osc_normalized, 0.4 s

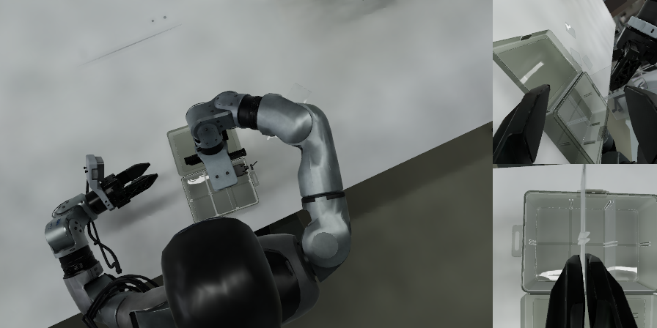R 187 -23 109, -53 6 -84, 8 100 3, 2. L 255 115 135, 17 -97 -19, -59 -25 77, 58. Camera 117 -45 864, 10 -5 -99, -39 -92 1

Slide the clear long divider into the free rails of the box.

[-0.008, -0.024, -0.040, -0.014, 0.018, -0.007, 1.00, 0.019, -0.001, 0.006, 0.004, -0.009, -0.030, -0.41]
